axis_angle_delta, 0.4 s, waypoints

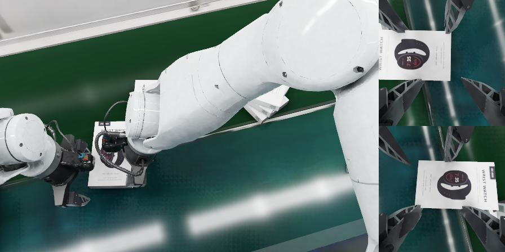R 363 86 53, 8 31 -95, 97 -25 0, 79. L 353 200 49, -6 -23 -97, -97 24 1, 78. Camera 96 28 787, 40 -11 -91, -27 -96 0

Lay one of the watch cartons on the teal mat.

right position: -6.3 -4.6 -0.3; rotation: 0.16 -0.01 0.99 9.3
left position: -8.5 -7.0 -0.3; rotation: -0.20 0.04 0.98 7.8; gripper: 7.9
